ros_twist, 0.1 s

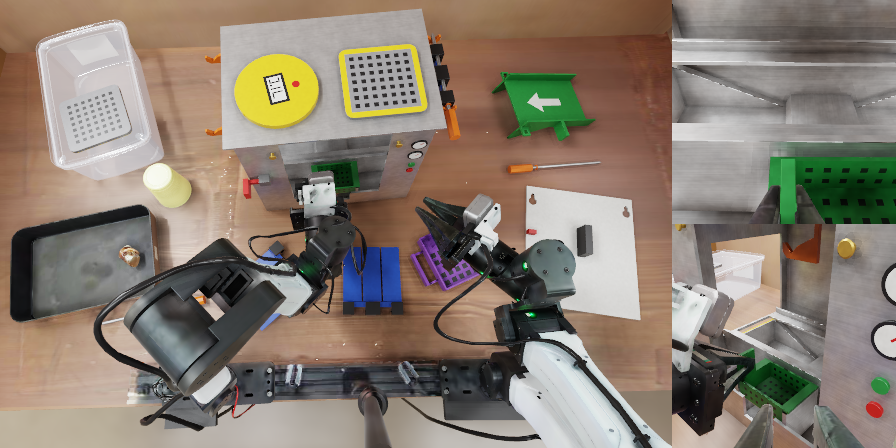R 267 -113 201, 68 73 -6, 73 -68 0, 16. L 363 67 94, 96 8 -25, 8 -100 1, 5. Camera 64 30 783, 30 0 -96, -2 -100 -1

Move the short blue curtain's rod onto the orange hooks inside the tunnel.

right_twist: {linear: {x: 0.063, y: -0.029, z: 0.017}, angular: {x: 0.07, y: 0.08, z: -0.60}}
right_gripper: {position: 0.034}
left_twist: {linear: {x: -0.009, y: 0.009, z: -0.005}, angular: {x: 0.08, y: 0.05, z: 0.02}}
left_gripper: {position: 0.024}
